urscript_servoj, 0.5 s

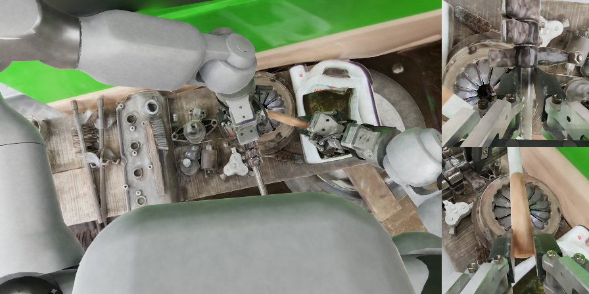R joints -104 39 41 132 -1 -26 -42, 289 -180 210, 39 48 -79, 90 -36 23, 20. L joints 150 79 -88 -100 -12 0 51, 285 -58 171, -22 -14 -96, -24 97 -9, 16. Camera 105 7 1120, 15 -1 -99, -6 -100 0
servoj([-1.8068, 0.6828, 0.7113, 2.2990, -0.0197, -0.4570, -0.7299]) # right
rq_move(197) # right
servoj([2.6130, 1.3767, -1.5374, -1.7441, -0.2181, 0.0009, 0.8948]) # left
rq_move(210) # left

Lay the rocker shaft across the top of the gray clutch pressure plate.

servoj([-1.8021, 0.6857, 0.6975, 2.2885, -0.0257, -0.4498, -0.7239]) # right
rq_move(255) # right
servoj([2.6325, 1.3641, -1.5575, -1.7442, -0.2057, 0.0049, 0.9099]) # left
rq_move(255) # left
